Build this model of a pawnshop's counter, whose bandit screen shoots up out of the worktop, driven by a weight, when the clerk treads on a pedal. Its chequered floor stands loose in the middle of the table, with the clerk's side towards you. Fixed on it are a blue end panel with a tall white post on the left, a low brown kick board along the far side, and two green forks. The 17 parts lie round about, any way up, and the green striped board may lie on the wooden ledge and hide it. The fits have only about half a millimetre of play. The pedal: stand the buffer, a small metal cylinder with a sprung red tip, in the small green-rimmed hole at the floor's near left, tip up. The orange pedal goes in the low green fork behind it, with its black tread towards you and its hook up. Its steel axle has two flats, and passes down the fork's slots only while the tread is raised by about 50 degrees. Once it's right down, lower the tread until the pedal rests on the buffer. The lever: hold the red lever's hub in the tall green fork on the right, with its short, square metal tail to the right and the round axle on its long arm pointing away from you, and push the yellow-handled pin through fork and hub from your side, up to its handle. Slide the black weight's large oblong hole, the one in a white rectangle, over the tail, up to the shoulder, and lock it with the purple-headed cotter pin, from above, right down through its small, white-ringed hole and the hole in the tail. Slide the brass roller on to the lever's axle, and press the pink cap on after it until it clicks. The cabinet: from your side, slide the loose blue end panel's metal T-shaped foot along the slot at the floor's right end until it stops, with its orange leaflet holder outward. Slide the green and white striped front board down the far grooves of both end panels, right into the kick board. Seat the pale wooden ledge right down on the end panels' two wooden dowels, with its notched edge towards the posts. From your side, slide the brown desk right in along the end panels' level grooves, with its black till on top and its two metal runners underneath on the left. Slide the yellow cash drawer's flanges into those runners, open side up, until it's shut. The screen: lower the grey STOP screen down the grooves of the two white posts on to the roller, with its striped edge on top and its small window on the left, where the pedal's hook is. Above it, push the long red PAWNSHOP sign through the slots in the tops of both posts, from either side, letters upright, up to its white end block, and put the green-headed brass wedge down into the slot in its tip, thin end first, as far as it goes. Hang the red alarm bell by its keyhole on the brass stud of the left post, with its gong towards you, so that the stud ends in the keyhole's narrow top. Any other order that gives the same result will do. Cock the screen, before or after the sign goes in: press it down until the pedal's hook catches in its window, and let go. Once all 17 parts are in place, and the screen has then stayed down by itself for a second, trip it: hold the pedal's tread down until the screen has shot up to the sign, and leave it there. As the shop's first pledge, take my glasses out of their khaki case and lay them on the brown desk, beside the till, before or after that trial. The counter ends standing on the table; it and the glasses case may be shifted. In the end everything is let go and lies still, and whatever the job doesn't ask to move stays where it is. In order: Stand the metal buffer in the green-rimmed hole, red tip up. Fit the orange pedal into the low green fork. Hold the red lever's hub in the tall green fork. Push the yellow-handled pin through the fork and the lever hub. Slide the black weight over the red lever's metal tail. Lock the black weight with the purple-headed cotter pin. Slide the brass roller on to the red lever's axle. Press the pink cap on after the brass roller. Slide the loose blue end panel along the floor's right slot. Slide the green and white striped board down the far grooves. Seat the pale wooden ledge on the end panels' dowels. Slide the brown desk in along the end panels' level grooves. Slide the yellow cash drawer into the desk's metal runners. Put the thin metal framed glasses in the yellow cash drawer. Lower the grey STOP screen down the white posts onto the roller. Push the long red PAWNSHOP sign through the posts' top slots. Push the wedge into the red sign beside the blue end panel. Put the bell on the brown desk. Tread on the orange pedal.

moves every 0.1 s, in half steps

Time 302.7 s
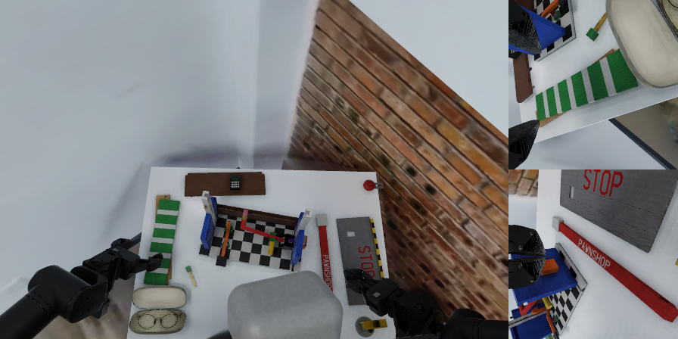C566 R573782294452571551418483446000e641661244 L428786312524585548408505538085e381681221

R565466485480492497500 L509542479498478502500e497500518
R567466485478494498500 L507542479496478502500
R567464485478496500500 L509542479496478502500
R567464487478496502500 L511540479498478504500
